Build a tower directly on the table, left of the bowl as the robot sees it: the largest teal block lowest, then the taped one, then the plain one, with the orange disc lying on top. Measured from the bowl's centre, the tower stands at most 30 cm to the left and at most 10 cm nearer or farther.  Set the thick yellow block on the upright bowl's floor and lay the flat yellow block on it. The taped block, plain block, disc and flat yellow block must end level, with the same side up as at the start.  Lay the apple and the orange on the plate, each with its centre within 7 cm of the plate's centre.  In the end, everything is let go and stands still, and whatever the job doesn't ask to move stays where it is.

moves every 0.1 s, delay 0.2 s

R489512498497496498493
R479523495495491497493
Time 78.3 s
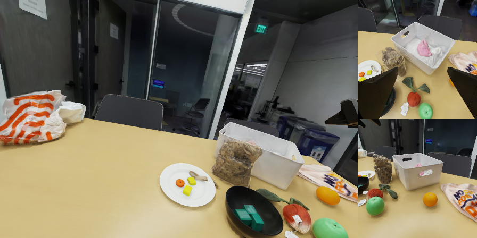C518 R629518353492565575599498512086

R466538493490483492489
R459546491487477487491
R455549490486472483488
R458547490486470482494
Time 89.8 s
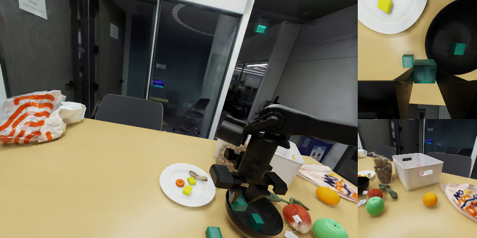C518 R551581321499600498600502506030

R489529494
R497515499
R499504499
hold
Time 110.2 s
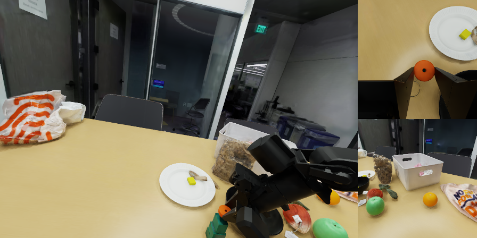C518 R545584318454586523544500590031

R500505500500500500518
R501502500500500499518
R500500500500500499517
hold
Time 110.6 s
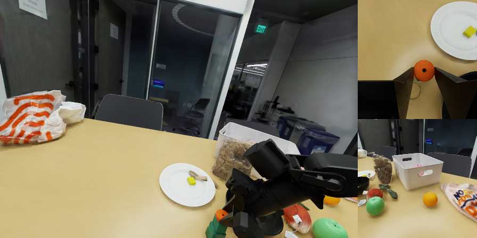C518 R545586318454586522544501590048

hold
hold
hold
R501490499
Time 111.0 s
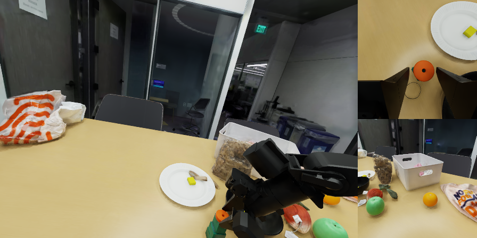C518 R545586318454586522544501590047

R501478500
R497474513500506500500
R495478525500511499500
R492493545499520498500
R489505558498528498500
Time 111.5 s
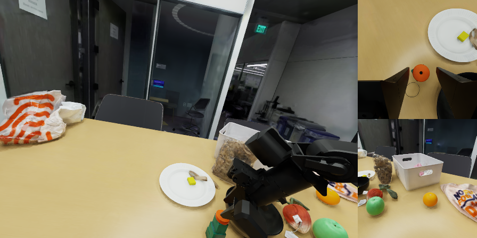C518 R544578323457587525550500587047

R488516564498534499495
R488519562498535500495
R488525559499532501500
R489527557500529501500
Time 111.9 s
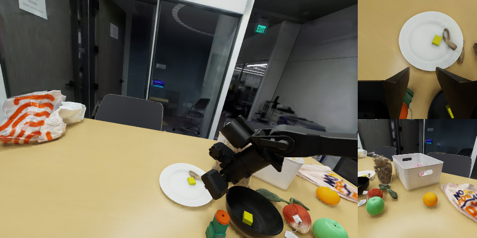C518 R539583347473588538581500558039

R492525541501520501500
R495521526501513501500
R497512512500506501500
R498503504
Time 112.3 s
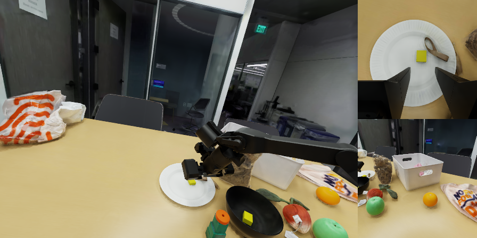C518 R537594364485588545595500531043

hold
hold
hold
R497510507500499499500
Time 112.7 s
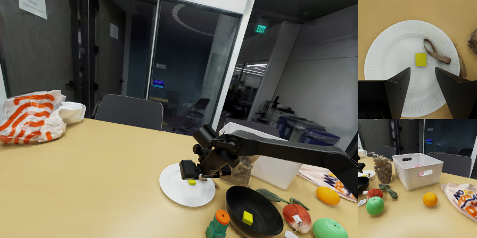C518 R536595365486588546596500529043

R494523514
R494525515
R496522513
R497514509
R498510506
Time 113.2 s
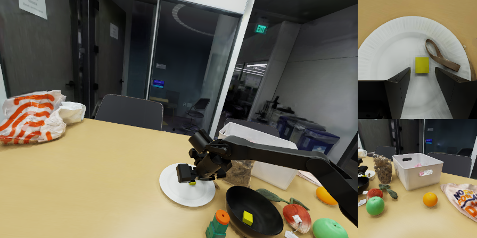C518 R535604370487588545595499530043

R498504502499499500460
R500501502500500500460
R500500501500500500473
R500501500500500500478
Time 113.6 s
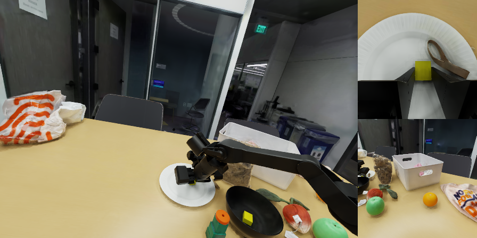C518 R534607371486588544595499531022

R500500500500500500478
R500500500500500500478
R501489497
R502478494
R512465484499494500490
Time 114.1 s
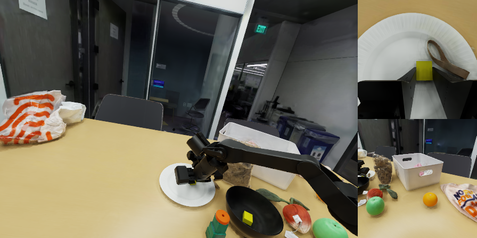C518 R534606371487589544595499531022

R521458475498488500490
R534464467497481498490
R542472462497477498490
R548481459498475499490
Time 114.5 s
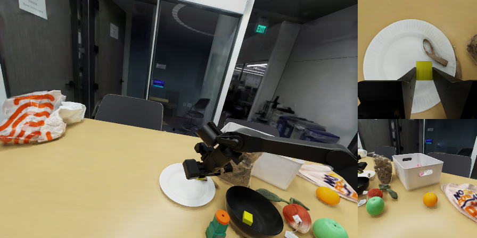C518 R542590362481590540590500544022

R550485459499474500490
R550491459500473500490
R551495459501474501490
R550503460502477502490
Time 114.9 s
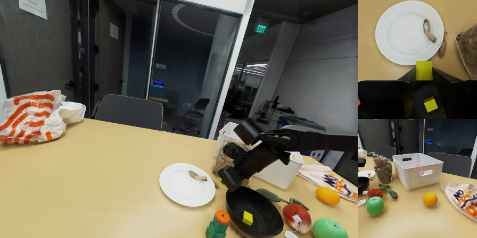C518 R562583346468591528569501573022

R548510462503481502490
R534517474503487501490
R520520484502492501490
R508513494501496501490
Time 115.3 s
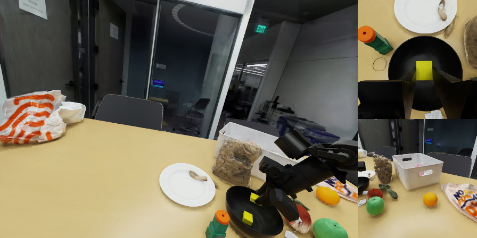C518 R580585332459589521547501588022

R502504498
hold
hold
hold
